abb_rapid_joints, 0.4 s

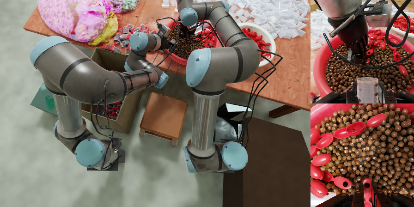R joints 96 -49 70 -104 -103 -16, 697 -159 81, -11 -23 -97, -39 90 -18, 17. L joints 51 -64 114 -187 -99 188, 606 -58 153, 47 -57 -67, -77 -64 0, 37. Camera -27 38 999, 31 0 -95, 2 -100 1
T_ROB_R: MoveAbsJ [96.0,-48.9,70.3,-103.7,-102.8,-15.6], vmax, fine, tool0;
T_ROB_R: g_MoveTo 16.6;
T_ROB_L: MoveAbsJ [51.4,-64.4,114.1,-187.3,-98.6,187.8], vmax, fine, tool0;
T_ROB_L: g_MoveTo 37.3;

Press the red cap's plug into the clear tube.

T_ROB_R: MoveAbsJ [87.7,-52.2,57.9,-84.0,-84.3,-36.9], vmax, fine, tool0;
T_ROB_R: g_MoveTo 0.0;
T_ROB_L: MoveAbsJ [48.4,-58.9,107.7,-194.0,-96.7,184.9], vmax, fine, tool0;
T_ROB_L: g_MoveTo 0.4;
